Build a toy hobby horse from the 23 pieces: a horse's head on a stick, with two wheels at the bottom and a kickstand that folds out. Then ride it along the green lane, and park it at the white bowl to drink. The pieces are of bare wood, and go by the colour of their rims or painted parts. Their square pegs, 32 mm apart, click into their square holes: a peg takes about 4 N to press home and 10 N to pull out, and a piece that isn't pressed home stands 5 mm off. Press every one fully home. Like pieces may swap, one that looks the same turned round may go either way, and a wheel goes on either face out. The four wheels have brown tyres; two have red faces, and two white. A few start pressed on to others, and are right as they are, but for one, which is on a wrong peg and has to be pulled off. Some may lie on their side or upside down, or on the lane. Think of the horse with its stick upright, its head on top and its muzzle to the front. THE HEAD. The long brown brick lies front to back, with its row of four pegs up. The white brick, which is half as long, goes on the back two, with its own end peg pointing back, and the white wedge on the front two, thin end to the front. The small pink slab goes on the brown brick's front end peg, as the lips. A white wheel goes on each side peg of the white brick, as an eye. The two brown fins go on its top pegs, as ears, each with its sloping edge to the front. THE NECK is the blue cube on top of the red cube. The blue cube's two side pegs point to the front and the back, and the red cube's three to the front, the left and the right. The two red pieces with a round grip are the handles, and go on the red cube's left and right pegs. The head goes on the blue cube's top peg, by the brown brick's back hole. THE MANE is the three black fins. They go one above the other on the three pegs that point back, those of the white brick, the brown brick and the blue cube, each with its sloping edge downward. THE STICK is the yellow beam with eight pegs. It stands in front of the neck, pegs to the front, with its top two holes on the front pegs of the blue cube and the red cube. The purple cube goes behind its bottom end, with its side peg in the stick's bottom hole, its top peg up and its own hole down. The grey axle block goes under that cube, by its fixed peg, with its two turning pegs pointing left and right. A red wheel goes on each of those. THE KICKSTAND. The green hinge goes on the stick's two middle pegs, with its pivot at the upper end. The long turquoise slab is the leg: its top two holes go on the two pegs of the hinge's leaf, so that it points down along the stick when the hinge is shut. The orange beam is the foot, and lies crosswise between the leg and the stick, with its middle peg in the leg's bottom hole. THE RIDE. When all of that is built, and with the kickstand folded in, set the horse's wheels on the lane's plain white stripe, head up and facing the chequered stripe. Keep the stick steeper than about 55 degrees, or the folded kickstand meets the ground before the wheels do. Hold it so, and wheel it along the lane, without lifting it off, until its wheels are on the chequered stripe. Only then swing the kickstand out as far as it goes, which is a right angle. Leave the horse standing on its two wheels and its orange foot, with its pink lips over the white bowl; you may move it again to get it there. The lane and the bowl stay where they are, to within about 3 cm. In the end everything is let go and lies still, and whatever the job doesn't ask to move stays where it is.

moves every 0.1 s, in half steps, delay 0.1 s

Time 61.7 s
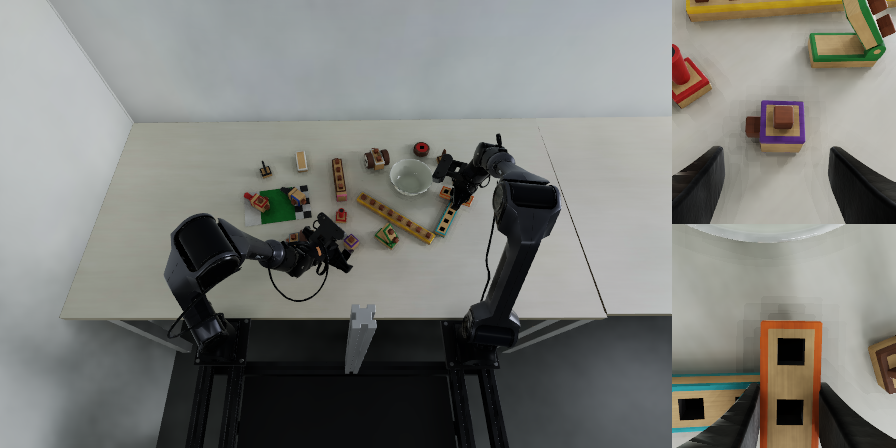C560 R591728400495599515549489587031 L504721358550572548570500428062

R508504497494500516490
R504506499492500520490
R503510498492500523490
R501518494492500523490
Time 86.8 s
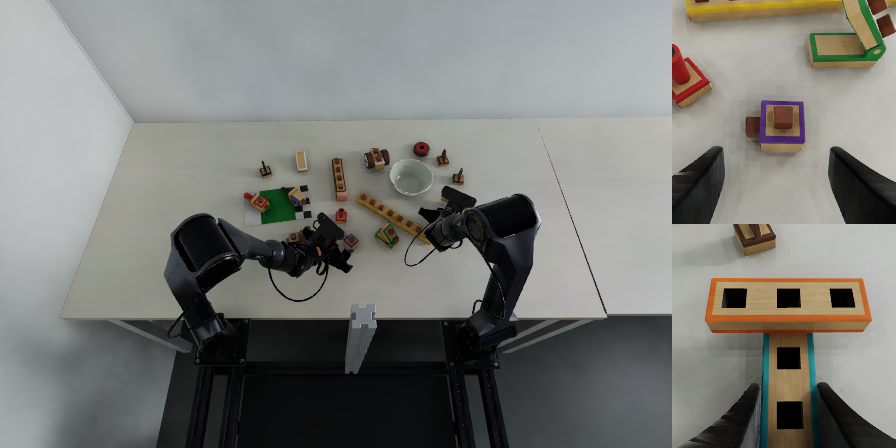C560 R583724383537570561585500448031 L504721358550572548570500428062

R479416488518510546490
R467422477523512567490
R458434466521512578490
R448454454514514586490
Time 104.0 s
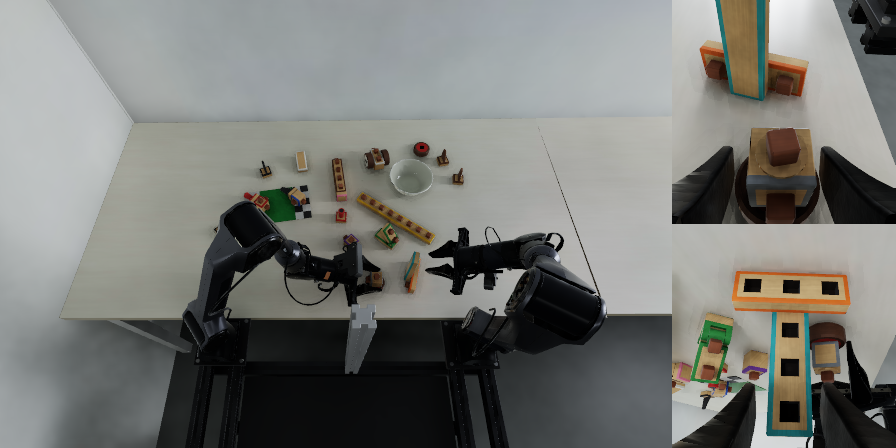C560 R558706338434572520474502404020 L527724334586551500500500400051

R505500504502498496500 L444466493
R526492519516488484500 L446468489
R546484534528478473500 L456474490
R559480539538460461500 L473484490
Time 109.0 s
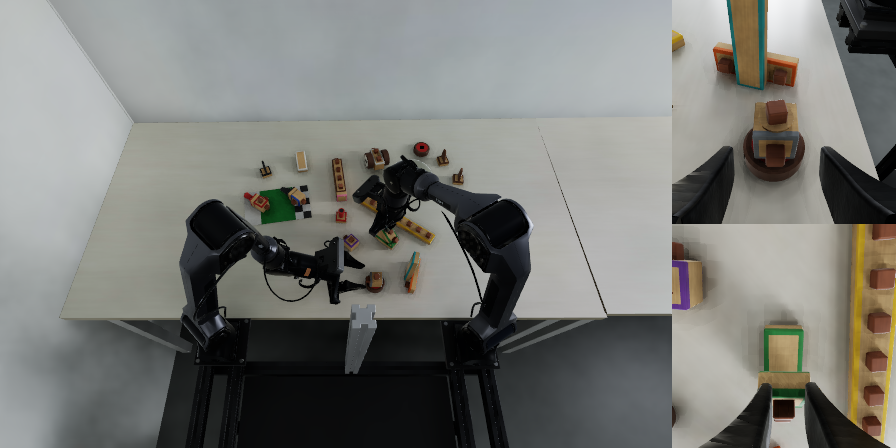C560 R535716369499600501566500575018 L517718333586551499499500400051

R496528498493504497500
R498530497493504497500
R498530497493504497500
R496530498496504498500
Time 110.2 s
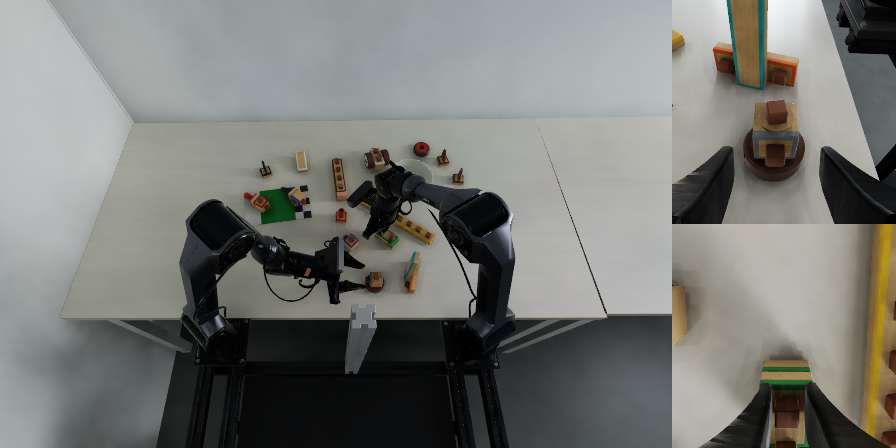C560 R532725370500600499566500575018 L517718333586551499499500400051

R506522488493504497500
R504522488493502497500
R504522488493502497500
R504522488493502497500
R505522489495504496500
R505522489496504498500
R506522488494504499500
R504494495497502500500
R501466502503500500500
R509458489510500515500
R517450478521500529500
R526460471526500533500
R529474475526504530500
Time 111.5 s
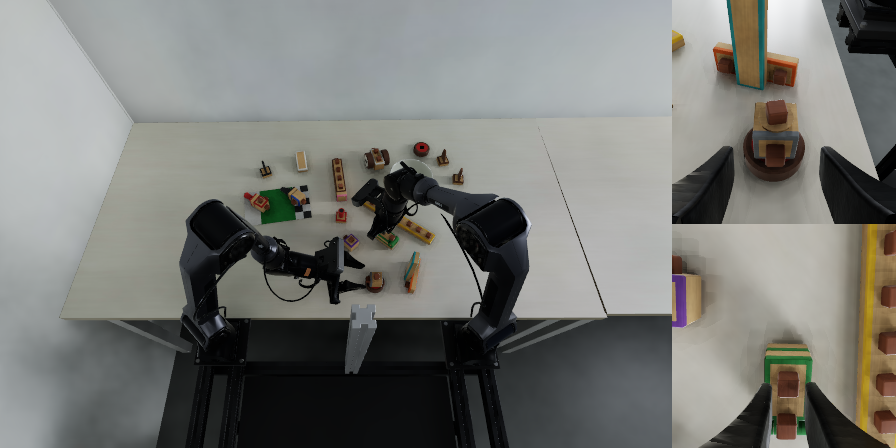C560 R534719368492600506565500576018 L517718333586551499499500400051

R526494481519504521536
R524510485512506514536
R516510491506506508521
R509504496502504506500
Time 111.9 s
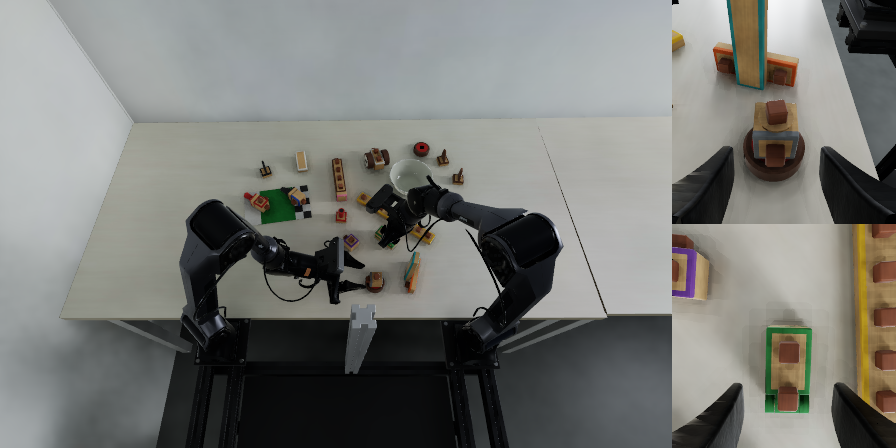C560 R538719365482597516565500576052 L517718333586551499499500400051

R504498499
R503496498
R503496498
R503496498
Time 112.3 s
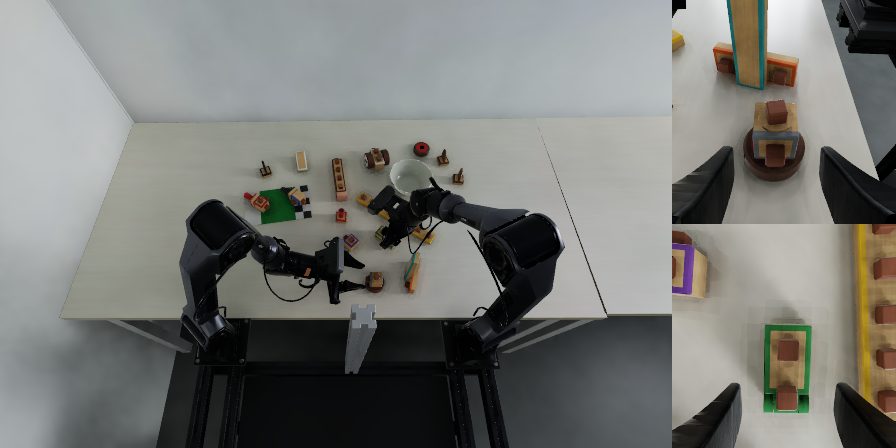C560 R538720365480597517565500576053 L517718333586551499499500400051

R503498498
hold
hold
hold
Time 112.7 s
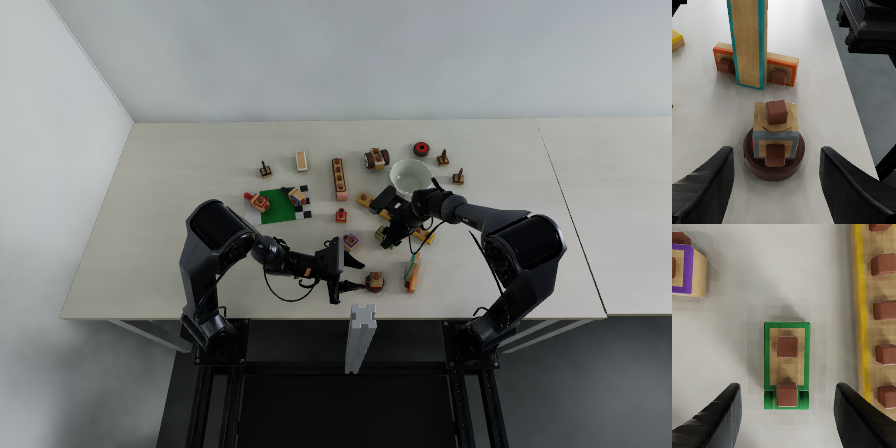C560 R539719365480596517566501575053 L517718333586551499499500400051

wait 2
R494516502
R491534504
R487548506
R486558505499500498500
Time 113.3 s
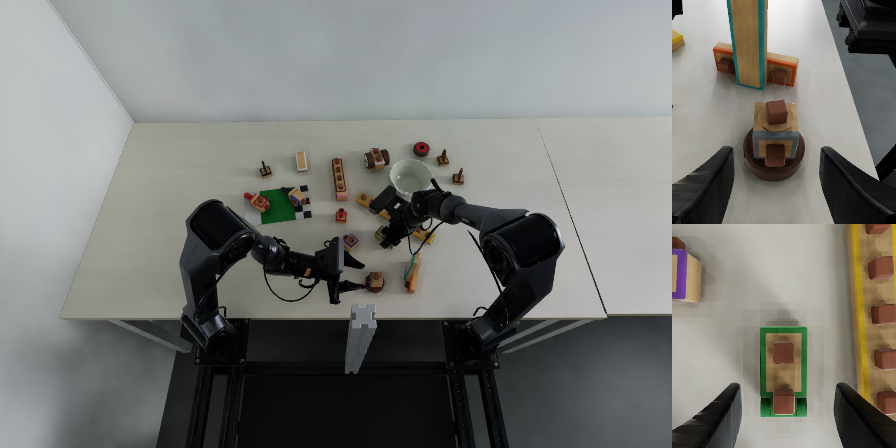C560 R538722366479596518567501574053 L517718333586551499499500400051

R486554505
R488550504
R490538503
R491530501
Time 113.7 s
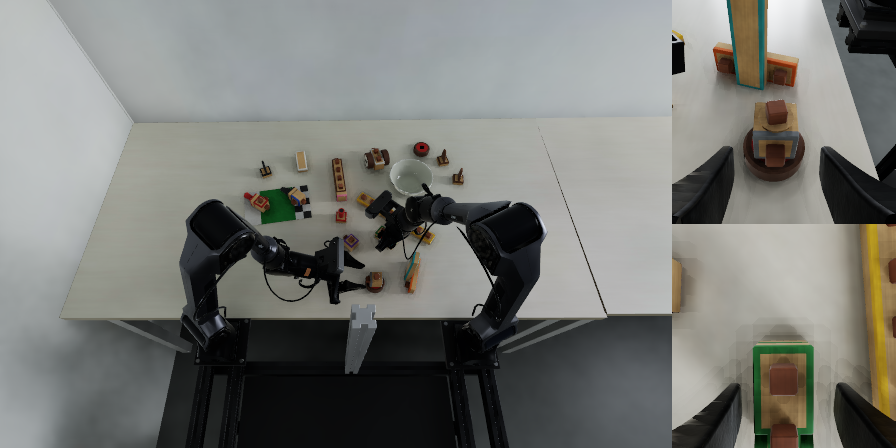C560 R537729367480596518568500574053 L517718333586551499499500400051

R493518497
R495512496
R495508496
R495508496
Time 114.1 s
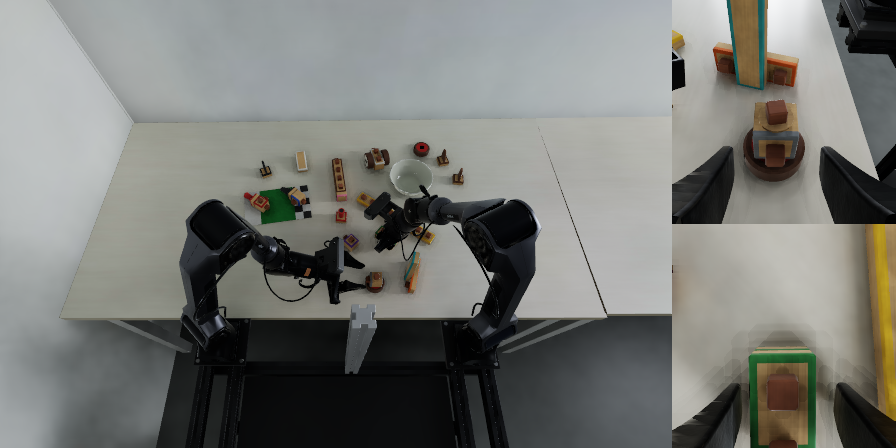C560 R536731368480596518568500574053 L517718333586551499499500400051

R495508496
R495508496
R496506498
R497502500
hold
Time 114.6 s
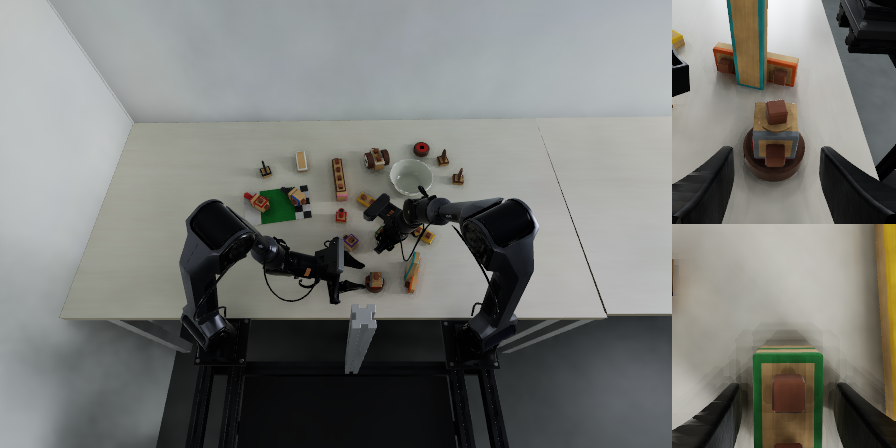C560 R536732367480597517567501574053 L517718333586551499499500400051

hold
hold
hold
R498500501500500500460
R498500501500500500460
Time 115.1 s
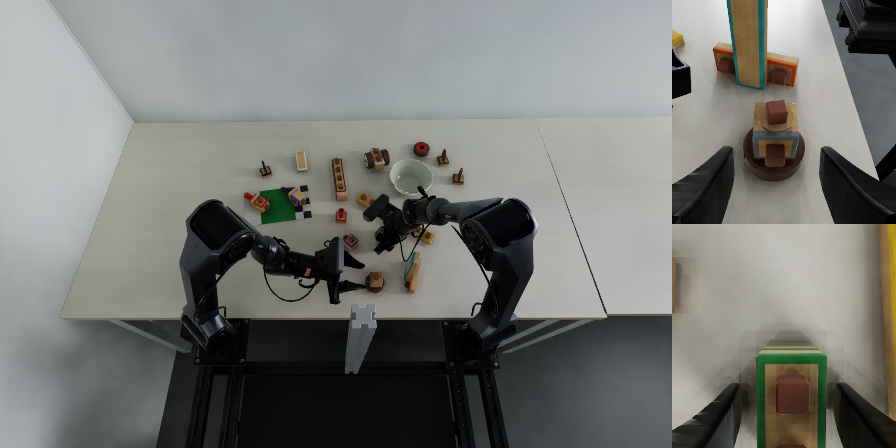C560 R536732367480596517567501574038 L517718333586551499499500400051

R498500501500500500462
R500500500500500500470
R500500500500500500470
R500500500500500500470
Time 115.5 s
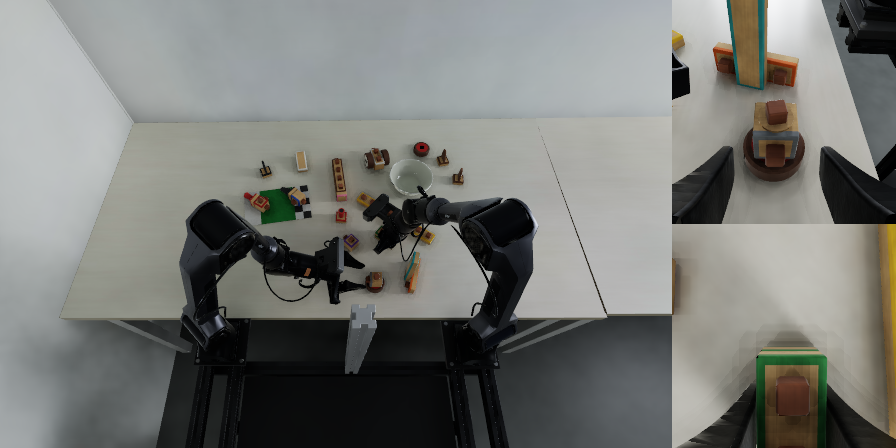C560 R536732367480596517567501574031 L517718333586551499499500400051

R503488500
R503478500500502500490
R504456502
R503438505
R509432526496498498490
R516436543490496497490
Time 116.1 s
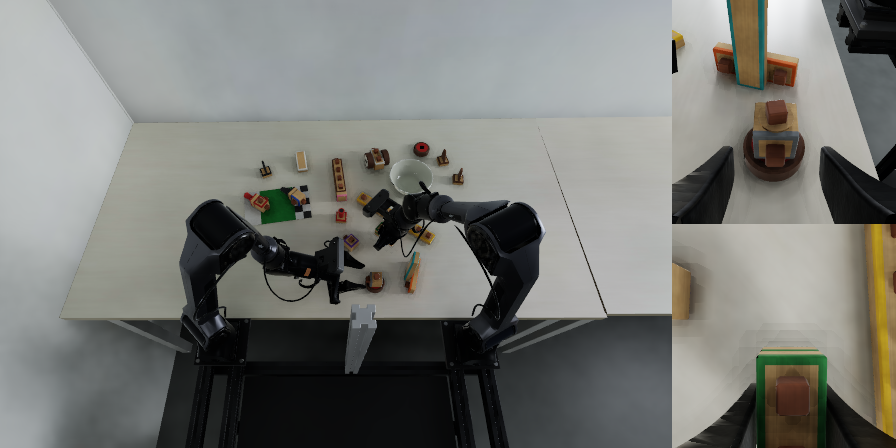C560 R535725368480597516567501575031 L517718333586551499499500400051

R524444559485494496490
R531454561482492496490
R531470547482490496490
R534492537480490497490
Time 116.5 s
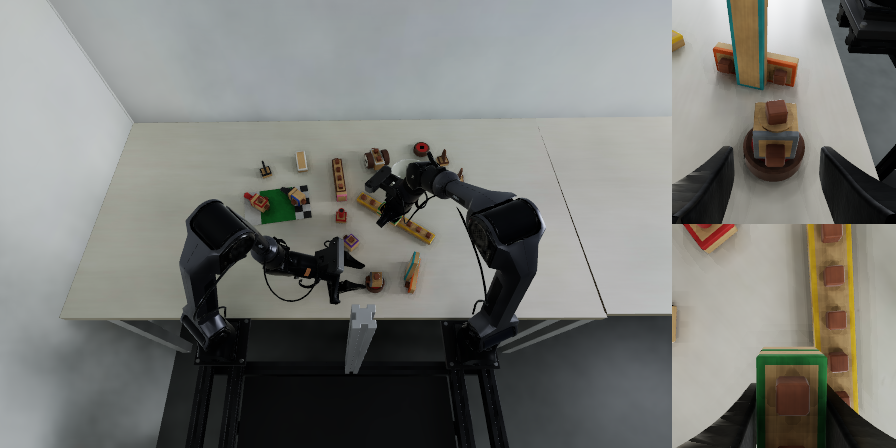C560 R537716380480597509565506576031 L517718333586551499499500400051

R534506530480490497490
R531512527480490497490
R524510517484492499490
R517512507489496498490
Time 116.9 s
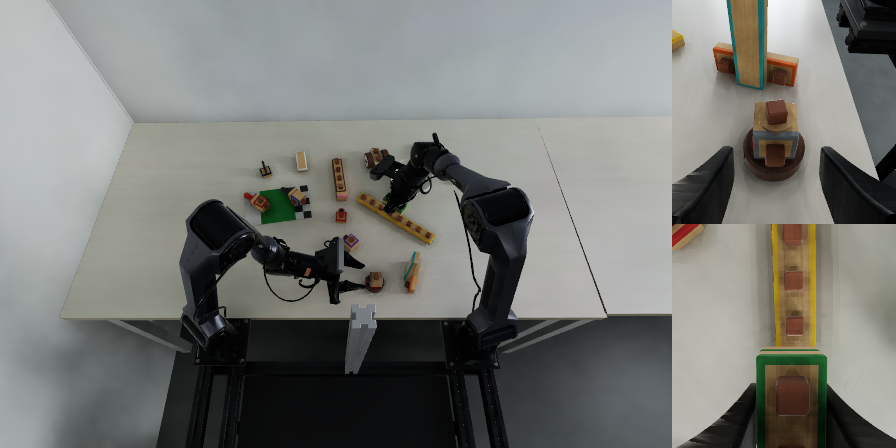C560 R542717386481598500561512578031 L517718333586551499499500400051

R512516499493498500490
R509518499
R507516500
R507514500
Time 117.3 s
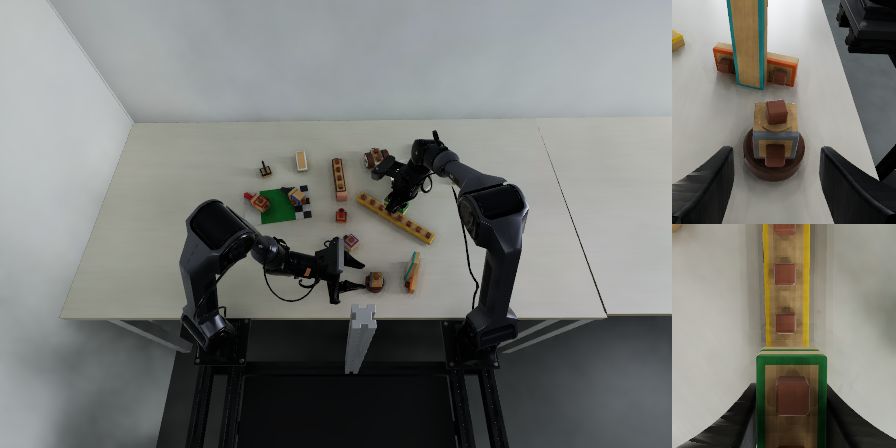C560 R543720386482598497560514579031 L517718333586551499499500400051

R506514498
R504516499
R505514497
R505510494
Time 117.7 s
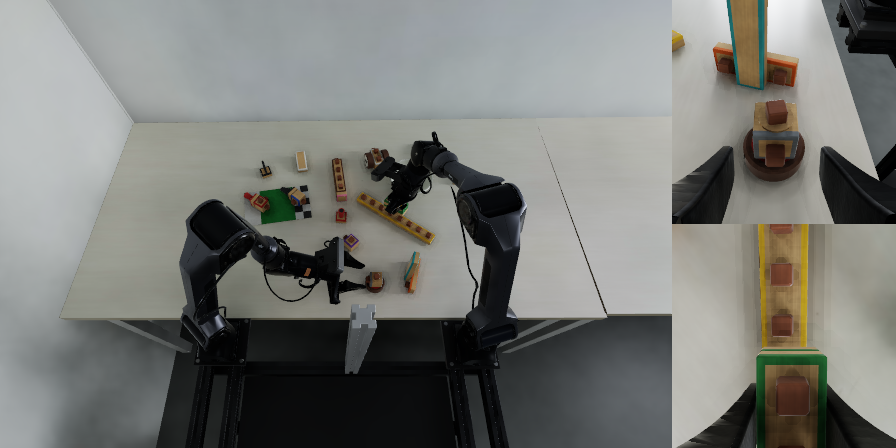C560 R543722387481598497560514579031 L517718333586551499499500400051

R505506494
R505504494
R505504494
R505504494
R504504495
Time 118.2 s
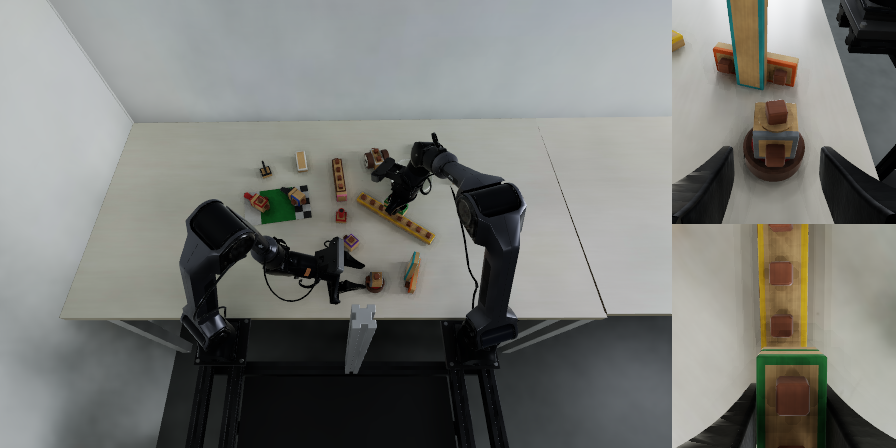C560 R543722386481598497560514579031 L517718333586551499499500400051

R502502496
hold
hold
hold
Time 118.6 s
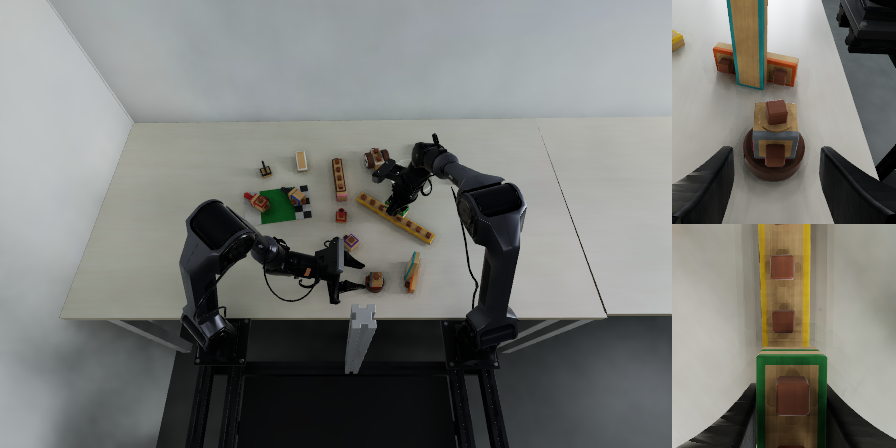C560 R543723386481598496560515578031 L517718333586551499499500400051

hold
R498504501499498498490
R498508501498496497490
R497512500
R497512500
R496508501
R496506501
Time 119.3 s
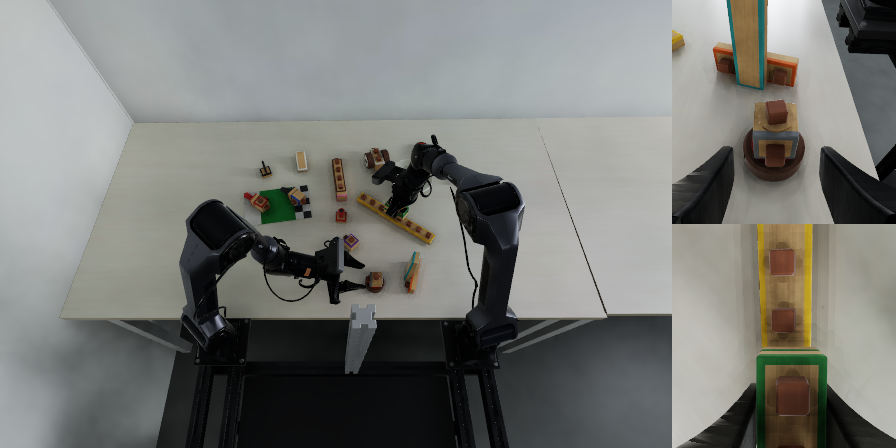C560 R543725386481598495560516578031 L517718333586551499499500400051

R496504501
R497502500
R497502495
R497502492
R500504490
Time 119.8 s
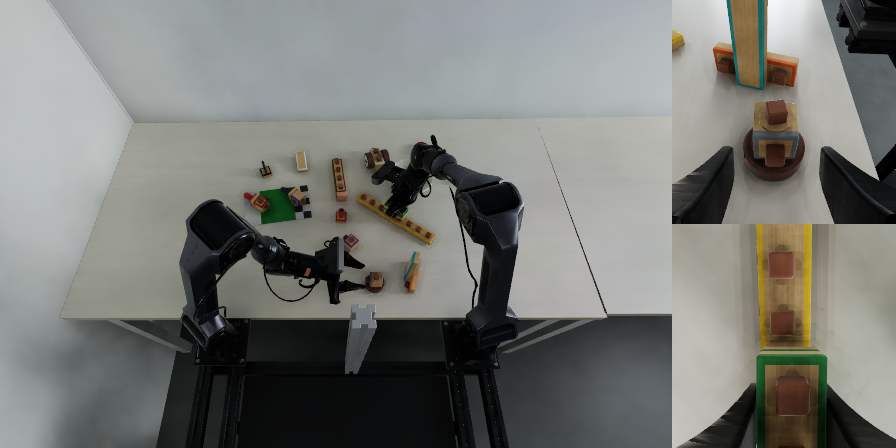C560 R543725385482598495560515578031 L517718333586551499499500400051

R500502490
R501504487
R503506483
R501506484
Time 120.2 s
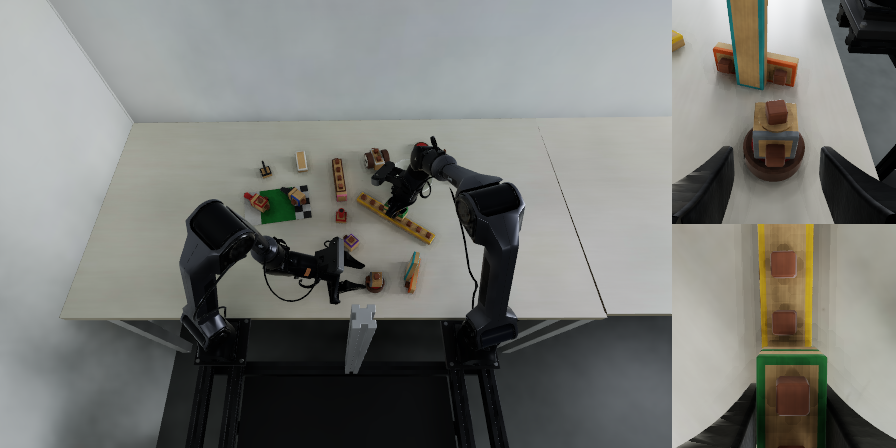C560 R543725385481598497560514579031 L517718333586551499499500400051

R501506484
R501506487
R501504487
R501504487
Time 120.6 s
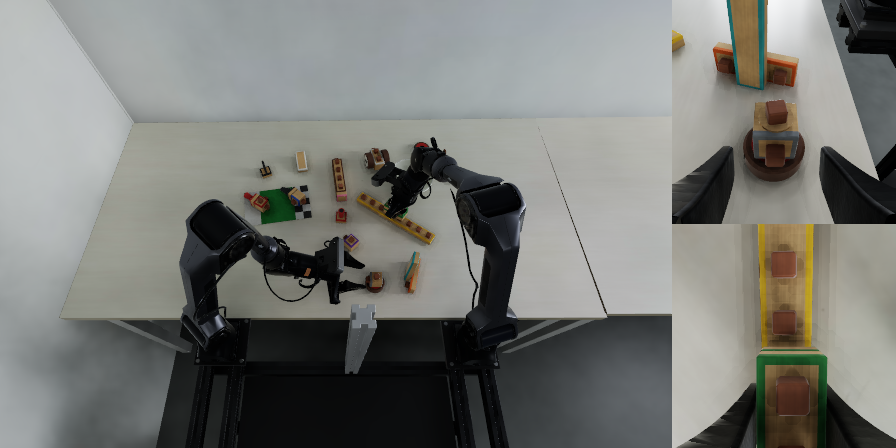C560 R543725385481598498560513579031 L517718333586551499499500400051

R501506487
R501504487
R502504489
R501504492
R501504492
R500504493
R500504493
R500504493
R501502494
R501502494
R501502494
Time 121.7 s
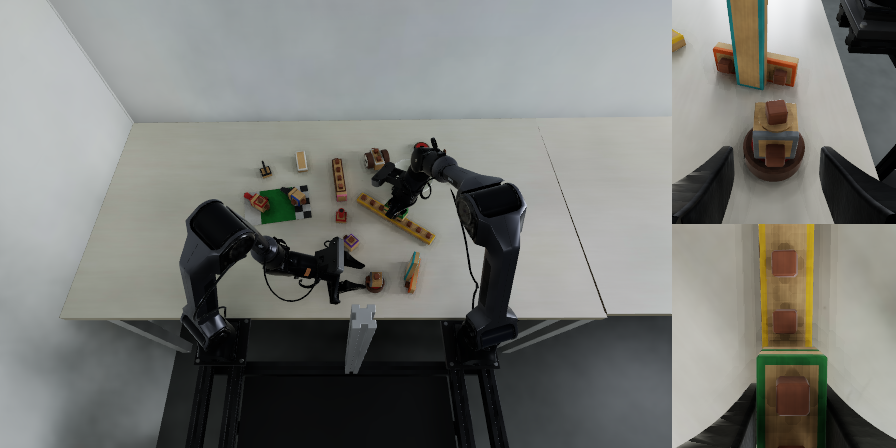C560 R543725385482598497560513579031 L517718333586551499499500400051

R500502497
hold
R500498510
R499498508
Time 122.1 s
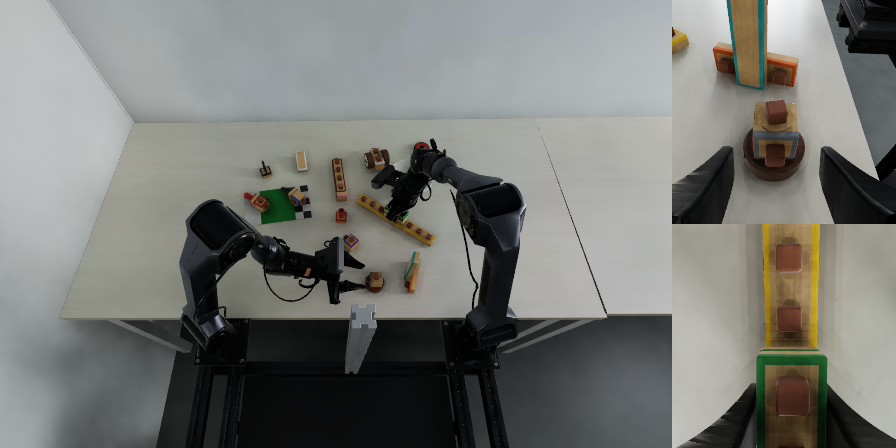C560 R543726383482598495560515579031 L517718333586551499499500400051

R500504500
R501508492504498499490
R501510492511498502490
R503512493516498501490
R503514493517498503490
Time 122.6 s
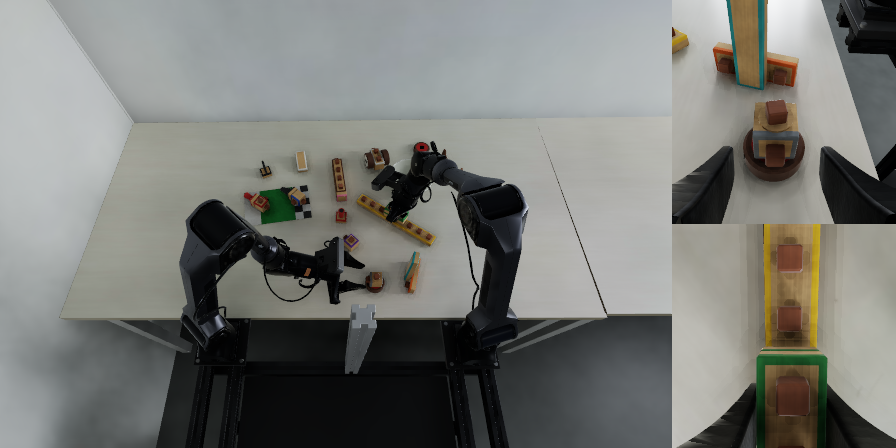C560 R543726383482598501558510581031 L517718333586551499499500400051

R503516493517500503490
R506532484511500502490
R509546474507500500490
R511550467494498492490
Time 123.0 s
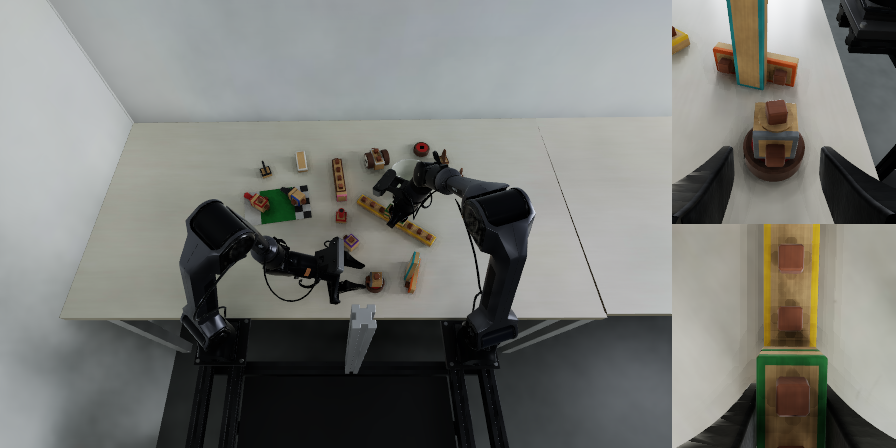C560 R543728382480597510558503581031 L517718333586551499499500400051

R513552464484498487490
R513544464479500495490
R515544465478502501490
R512544462486502505490
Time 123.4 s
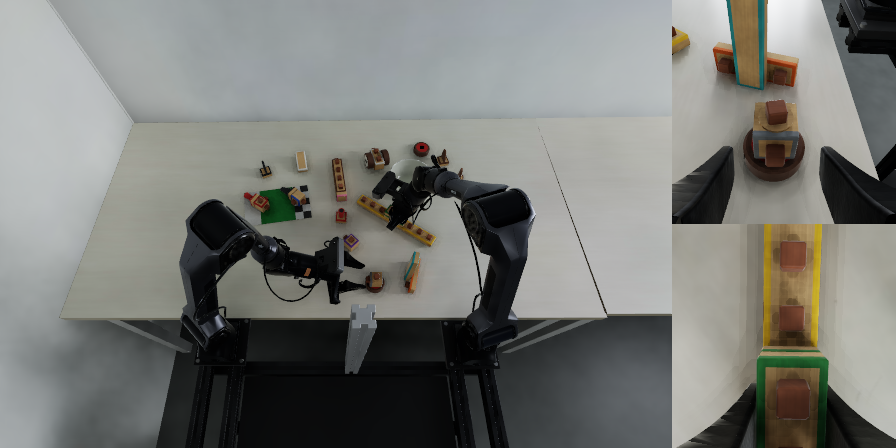C560 R543728382481598511557502582031 L517718333586551499499500400051

R512544462493500505490
R511544460495500496490
R511544460492498489490
R510528476490502493490
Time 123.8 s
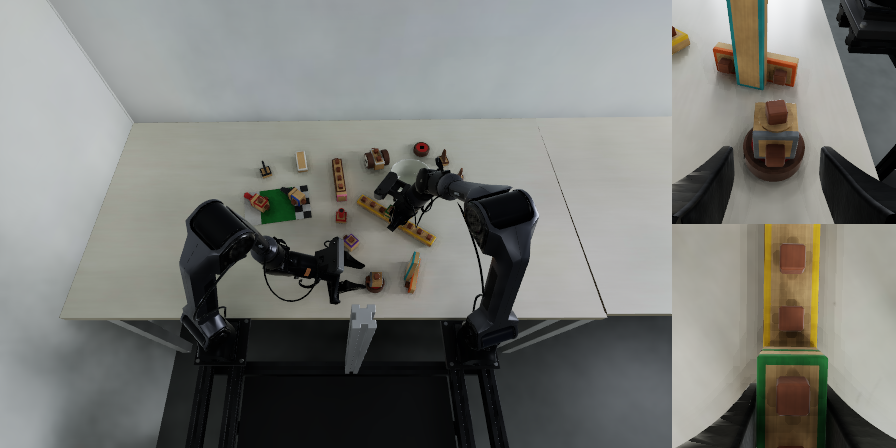C560 R543728382479597515558500582031 L517718333586551499499500400051

R506514491490502497490
R504494502494502499490
R503478508498502501490
R502480506
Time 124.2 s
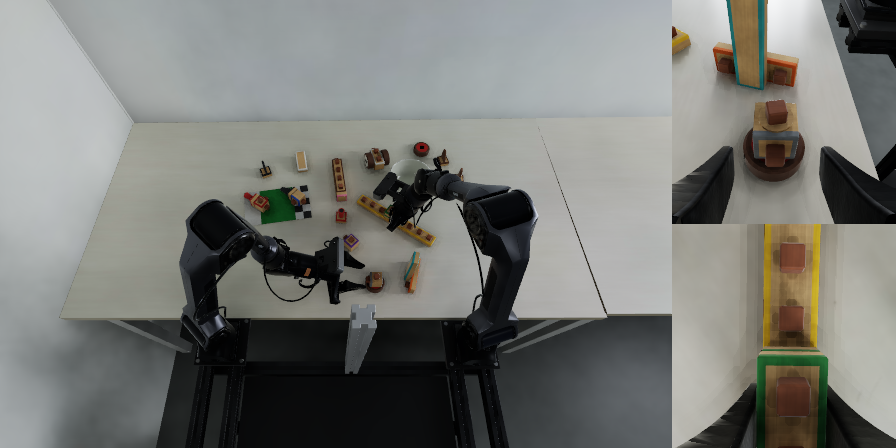C560 R543728382480597513558501581031 L517718333586551499499500400051

R501484509
R501484512
R501486512
R501486512
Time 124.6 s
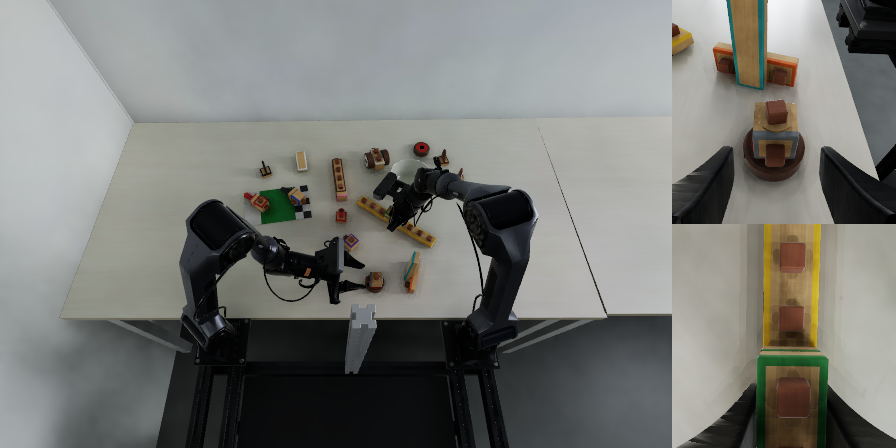C560 R543728381480597512558502581031 L517718333586551499499500400051

R502486513
R501486512
R501488512
R499490513506502501490
R499490513506502501490
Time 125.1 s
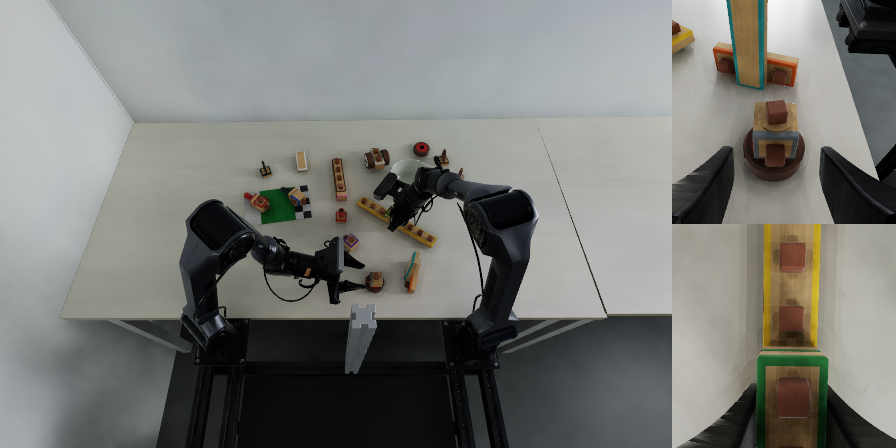C560 R544728381480597511557503582031 L517718333586551499499500400051

R499490513506502501490
R498492511
R499496508
R499498506
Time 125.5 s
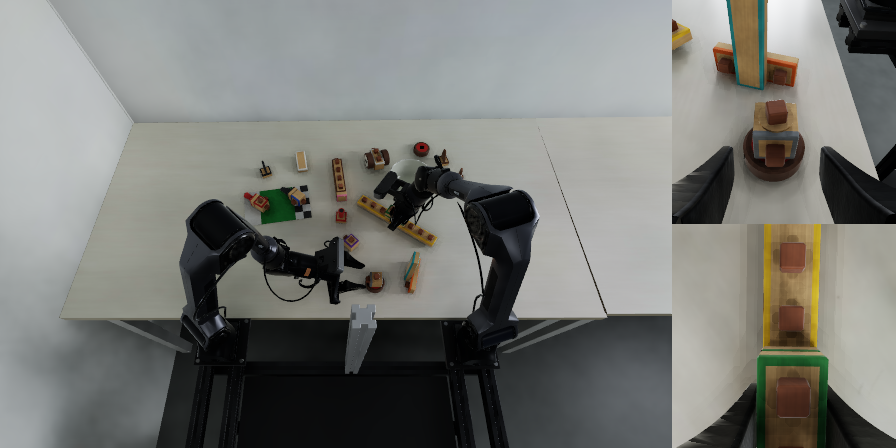C560 R544727382480597512558502582031 L517718333586551499499500400051

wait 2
R500506503
R500514503
R500514500500500500519
R500514497500500500519
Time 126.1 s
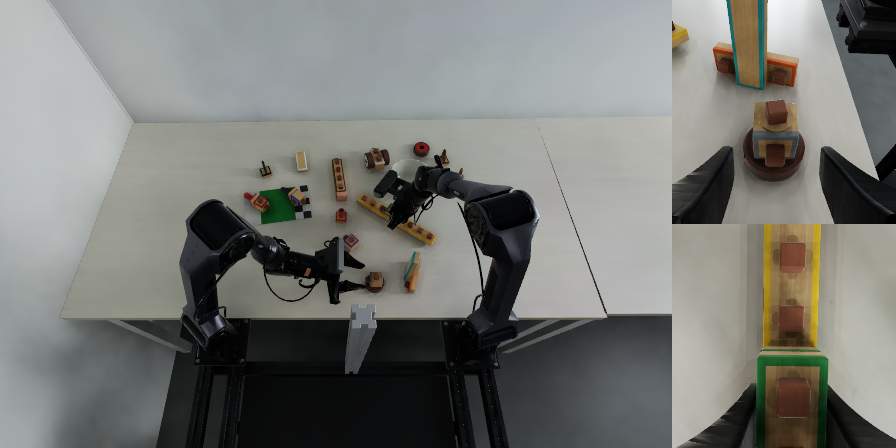C560 R544726383480597514558500581034 L517718333586551499499500400051

R500514493497500500515
R501516492
R502516489
R502516489
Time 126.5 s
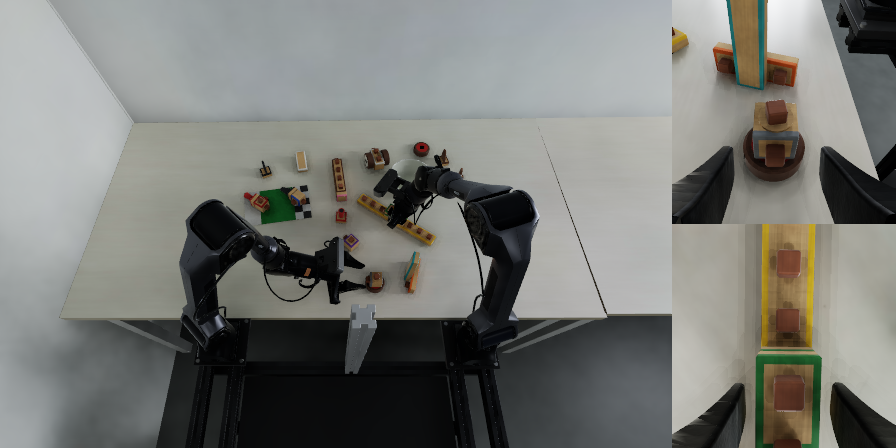C560 R544726384480597515558499581049 L517718333586551499499500400051

R500514490
R504492488 L500500500500500500514
R505470487496498498500 L500500500500500500514
R511442485 L498500501504502502507
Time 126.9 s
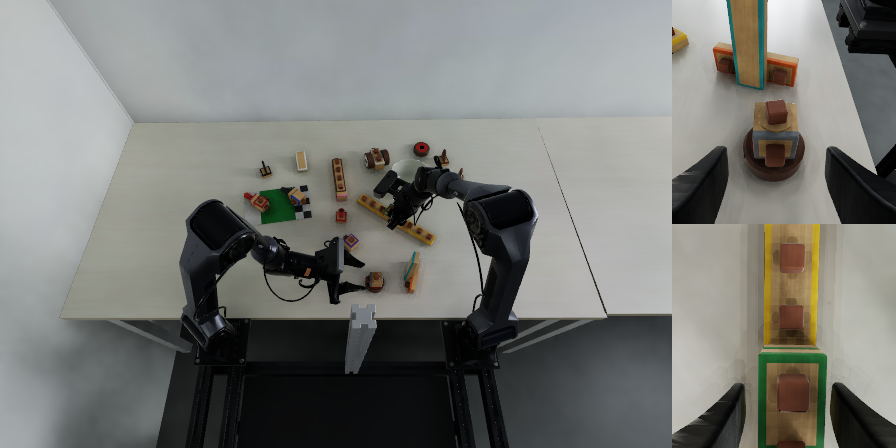C560 R544727383480597514558500581049 L517718333586551499499500400064

R516422484 L498500501505502504500
R514432492 L484490516531504512500
R510452497 L472482530554506521500
R506472501 L464476557574506531500
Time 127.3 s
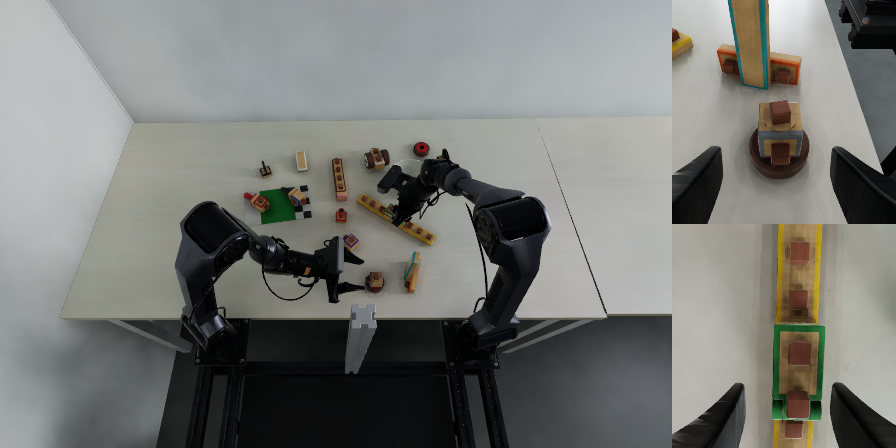C560 R545718380480597512557502582049 L516716335585553502497509400064

R504482502 L463472575578504538500
R502486503 L472466606573496544500
R502486503 L485454631564488545500
R502486503 L491450649548478544500
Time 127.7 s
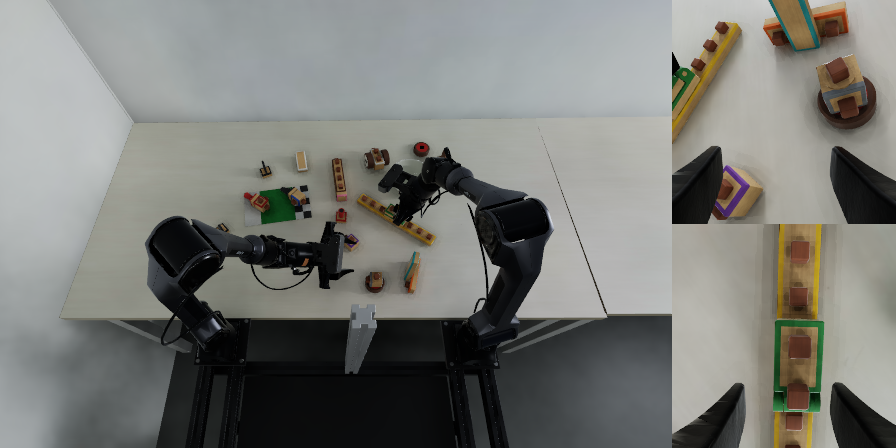C560 R546717380480597511557502582049 L510710351570565529487552415064

R502486503 L487452654535470542500
R501490504 L462462647524466544500
R501494502 L437474643516464547500
L403492626507468551500
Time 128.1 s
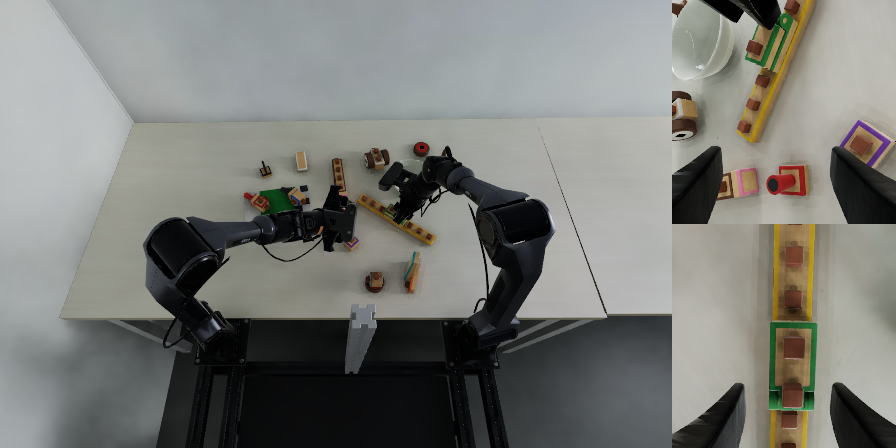C560 R546715381480597513558501582049 L506702376547571552487564424064

L381502609499472554500
L365512586492478555500
L356518573488480555500
L357528557476490559500
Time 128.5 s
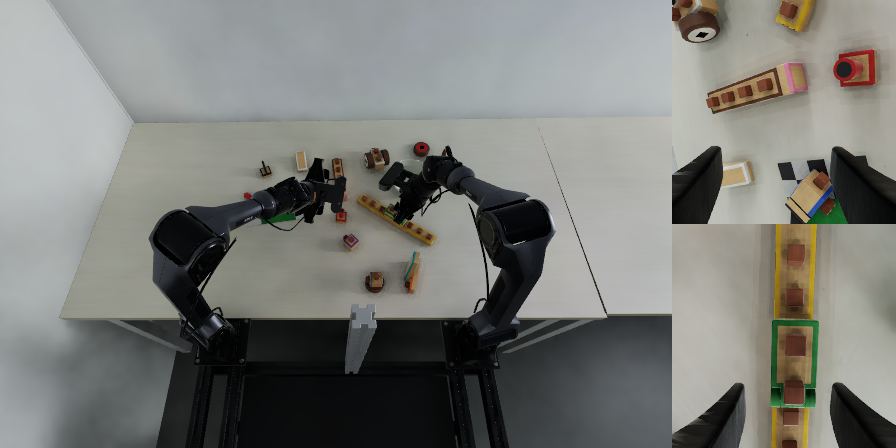C560 R546715380480597512557501582049 L485702393516581556479559422064

L360536548466498563500
L400548529455516561500
L440558516445528557500
L490562500445538544500
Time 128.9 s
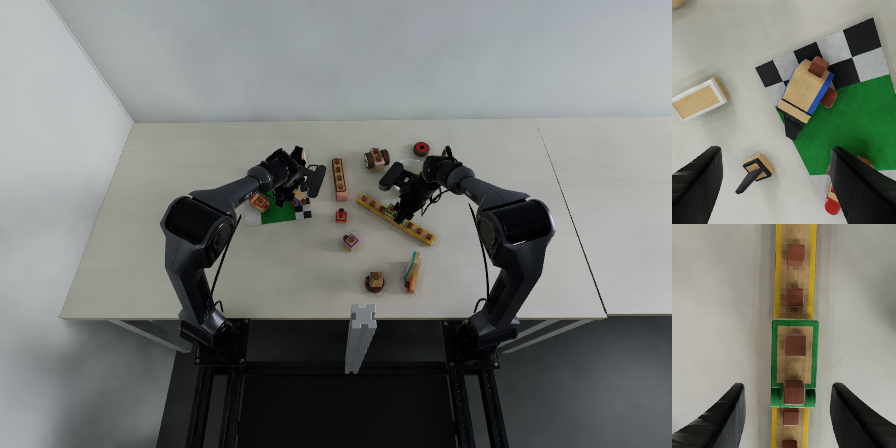C560 R546715380480597512557501582049 L466708401488592539460531414064

L525562490448542534500
L537552483460536523500
L542544483467530516500
L530526484480518509500
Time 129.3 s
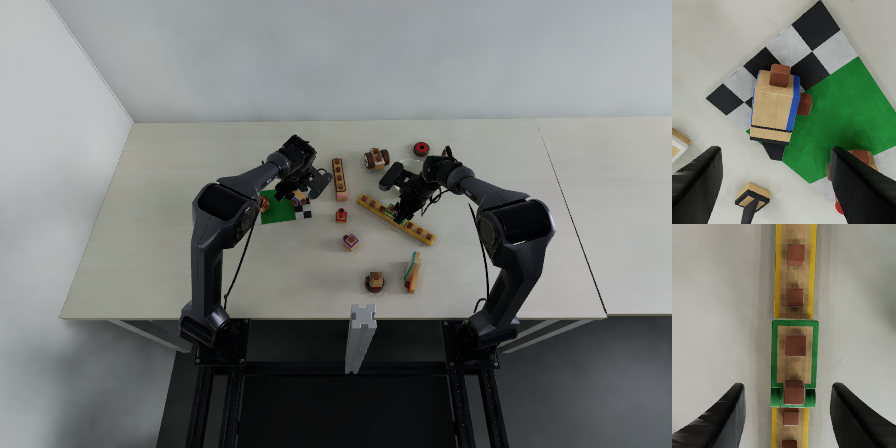C560 R546715380480597512557501582049 L470717401480596520440504420064

L516514488488510504500
L507506490494504502500
L507504493
L507504493
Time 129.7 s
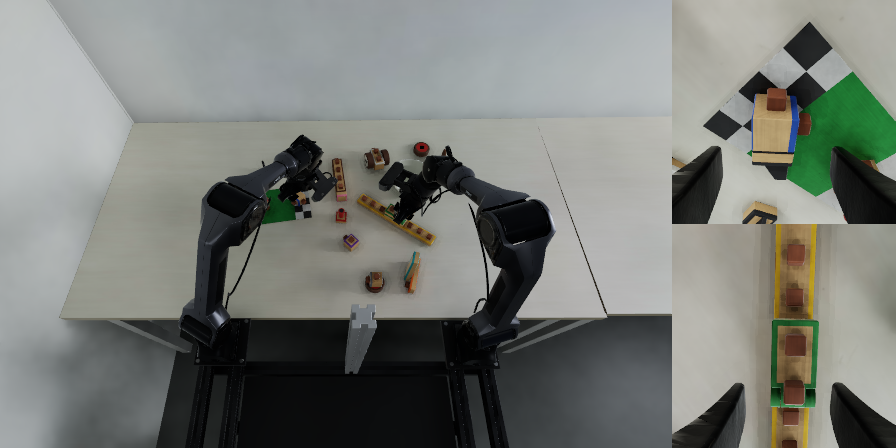C560 R546715380480597512557501582049 L471718400479596518437501422064

L505504494
L505504494
L504504495
L502502496
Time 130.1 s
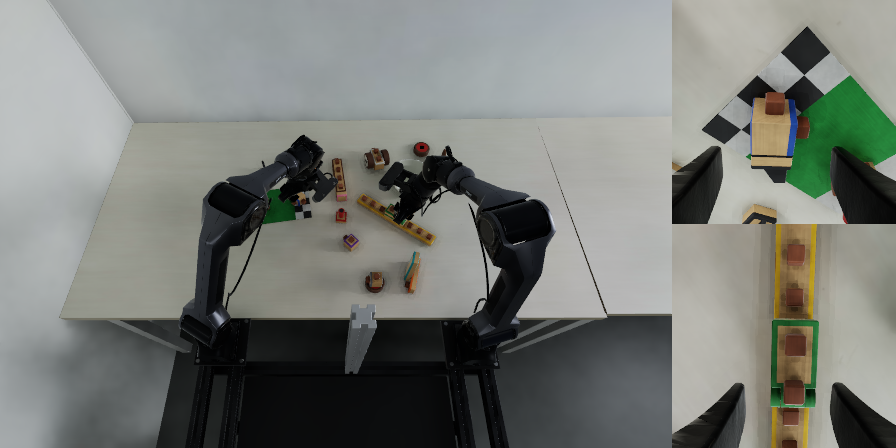C560 R546715380480597512557501582049 L472718399479596516437500422064

hold
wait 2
L496516501499504498500
L490532503498506494500
L486546505499506496500
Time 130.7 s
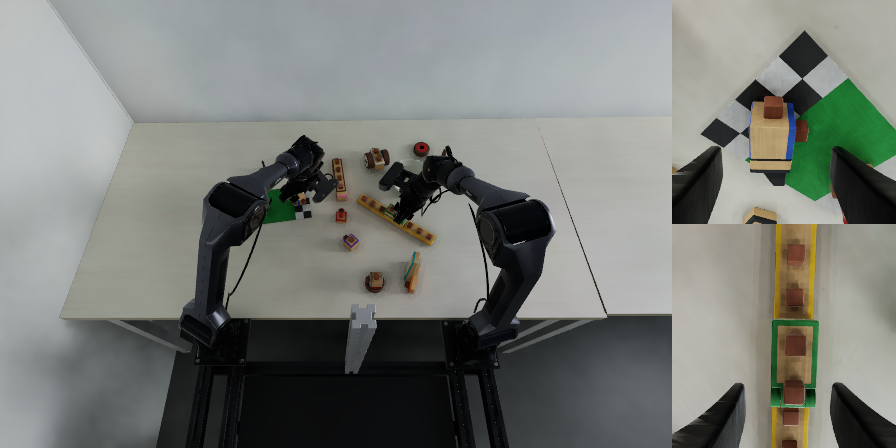C560 R546715380480597512557501582049 L472720398480597516435499424064

L485554510
L484550512
L485546513
L485534510
